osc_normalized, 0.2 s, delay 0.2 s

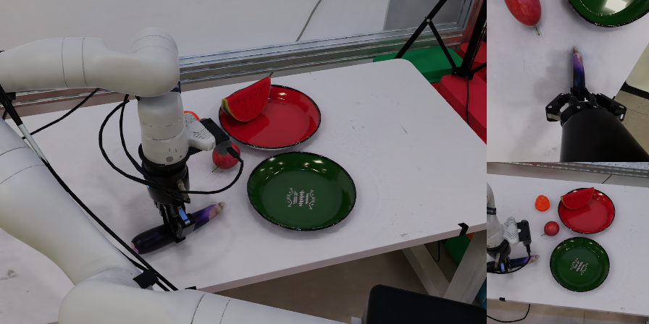R 308 183 20, 0 1 -100, -65 -76 0, 37. Camera -278 -113 813, 70 19 -69, 26 -97 0

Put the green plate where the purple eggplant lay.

[0.007, 0.003, 0.010, 0.000, 0.000, 0.000, -0.35]
